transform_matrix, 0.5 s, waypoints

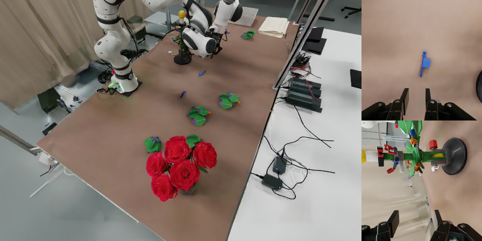R 307 -229 268, -77 48 -42, 35 -24 -91, 59. L 459 -76 151, -15 -15 -98, -98 11 13, 28. Camera 859 -1159 866, -32 51 -80, 86 50 -3
right matrix: 0.532 0.353 -0.770 0.307 0.847 -0.236 0.477 -0.229 -0.013 -0.906 -0.424 0.268; gripper: 0.059
left matrix: -0.089 -0.985 -0.148 0.459 -0.982 0.112 -0.153 -0.076 0.167 0.132 -0.977 0.151; gripper: 0.028

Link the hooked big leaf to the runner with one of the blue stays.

right matrix: 0.521 0.354 -0.777 0.310 0.853 -0.244 0.461 -0.231 -0.026 -0.903 -0.429 0.268; gripper: 0.060
left matrix: -0.294 -0.955 -0.025 0.442 -0.941 0.294 -0.168 -0.092 0.168 -0.026 -0.986 0.088
